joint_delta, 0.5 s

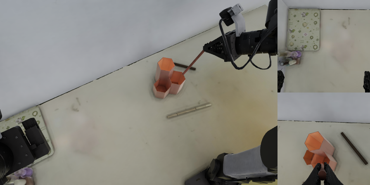R joints -42 91 84 -68 -48 -40, 329 -351 226, 63 44 -64, 24 -89 -38, 6. L joints -15 77 100 -84 -8 -14, 278 184 306, 49 2 -87, 1 -100 -1, 94. Camera 104 -2 700, 37 -19 -91, -46 -89 0

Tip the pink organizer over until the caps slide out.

R485472492525542559494 L437515434616508490500
